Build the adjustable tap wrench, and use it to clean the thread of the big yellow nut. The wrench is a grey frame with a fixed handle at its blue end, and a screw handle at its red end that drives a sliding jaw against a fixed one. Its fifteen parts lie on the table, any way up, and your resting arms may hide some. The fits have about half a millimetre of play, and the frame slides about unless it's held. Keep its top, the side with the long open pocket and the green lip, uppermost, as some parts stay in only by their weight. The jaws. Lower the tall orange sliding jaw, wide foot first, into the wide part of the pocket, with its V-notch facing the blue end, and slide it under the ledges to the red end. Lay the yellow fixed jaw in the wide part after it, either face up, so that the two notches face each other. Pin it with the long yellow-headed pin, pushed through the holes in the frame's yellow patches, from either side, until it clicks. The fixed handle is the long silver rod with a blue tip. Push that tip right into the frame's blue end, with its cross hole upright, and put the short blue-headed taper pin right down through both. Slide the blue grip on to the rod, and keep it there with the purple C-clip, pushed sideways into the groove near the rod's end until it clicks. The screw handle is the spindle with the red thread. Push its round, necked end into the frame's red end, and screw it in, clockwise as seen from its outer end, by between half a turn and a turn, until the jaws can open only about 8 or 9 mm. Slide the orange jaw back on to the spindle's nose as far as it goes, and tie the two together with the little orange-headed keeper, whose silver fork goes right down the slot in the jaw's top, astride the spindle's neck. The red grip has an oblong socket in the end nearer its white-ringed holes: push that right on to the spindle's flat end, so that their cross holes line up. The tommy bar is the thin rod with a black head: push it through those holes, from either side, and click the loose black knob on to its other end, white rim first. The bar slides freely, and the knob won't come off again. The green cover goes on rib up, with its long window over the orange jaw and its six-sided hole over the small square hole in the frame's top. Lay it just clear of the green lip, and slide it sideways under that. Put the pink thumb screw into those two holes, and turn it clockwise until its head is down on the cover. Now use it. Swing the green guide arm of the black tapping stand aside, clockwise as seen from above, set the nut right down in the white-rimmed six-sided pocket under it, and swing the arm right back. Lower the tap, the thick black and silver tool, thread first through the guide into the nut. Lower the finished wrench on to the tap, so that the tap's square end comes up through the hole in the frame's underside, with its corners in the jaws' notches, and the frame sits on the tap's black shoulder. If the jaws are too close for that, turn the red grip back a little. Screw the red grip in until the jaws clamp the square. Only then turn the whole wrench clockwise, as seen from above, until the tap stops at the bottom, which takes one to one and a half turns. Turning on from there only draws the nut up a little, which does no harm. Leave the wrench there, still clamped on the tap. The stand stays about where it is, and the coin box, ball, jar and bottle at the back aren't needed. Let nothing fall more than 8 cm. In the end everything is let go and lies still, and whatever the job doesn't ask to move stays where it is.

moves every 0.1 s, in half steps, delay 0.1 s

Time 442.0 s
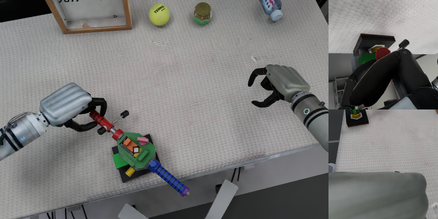C571 R561672319430571493490500599043e632596259 L460667297568567470561471574020e425593242

L503498503
hold
hold
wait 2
L500500498498500500514
L500500498498500500509
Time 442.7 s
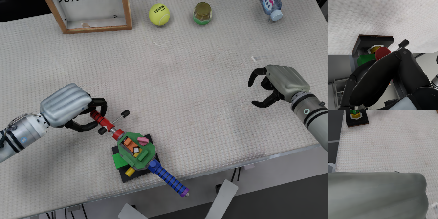C571 R561672319430571493490500599043e632596259 L461667297569566471561469573020e425596241

hold
hold
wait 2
L498498500500500500511
L498498501500500500511
L498498501501496515507
